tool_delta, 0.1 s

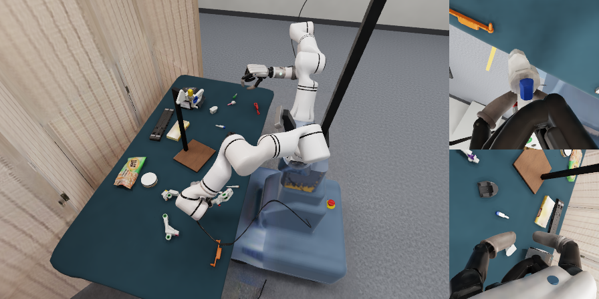R 105 768 1066, -60 74 -30, -75 -65 -11, 22, tips 14 95 117, 4 119 150, -8 77 94, -25 82 78, -43 76 77. L -61 918 485, 56 81 -20, -10 30 95, 15, tips 17 97 112, 44 111 139, 34 76 79, 51 74 70, 61 81 51. Camera 1053, 0 76 64, 100 0 0

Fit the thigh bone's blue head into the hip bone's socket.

R550531505494510484510t500500500 L485510468500485492485t500500500
